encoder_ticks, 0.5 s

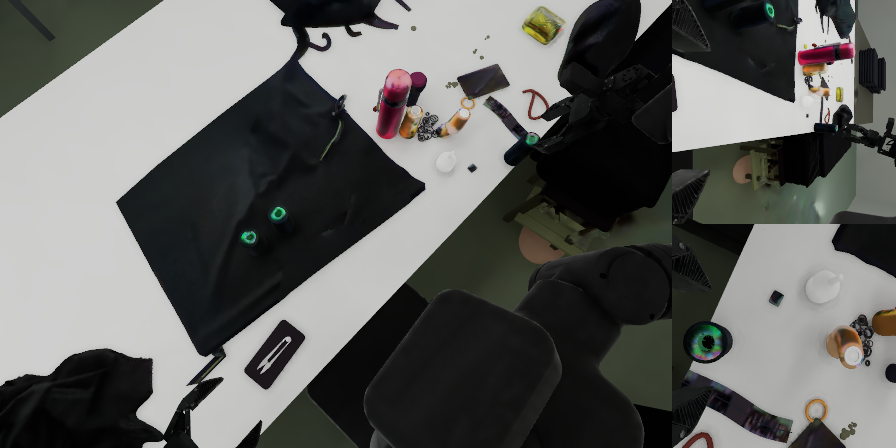R joints 84 -50 -68 -100 -31 26 56, 162 -663 155, 30 13 -94, 40 -92 0, 84. L joints 2 109 -52 -114 50 -47 -42, 221 240 253, 3 -91 -41, -100 -3 0, 100. Camera 195 31 994, 18 -18 -97, -71 -71 0
3002,1475,1273,915,1699,2342,2681,84,2074,3290,1456,753,2617,1514,1574,100

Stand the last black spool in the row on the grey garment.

2995,1468,1289,948,1704,2316,2686,84,2074,3290,1456,753,2617,1514,1574,100
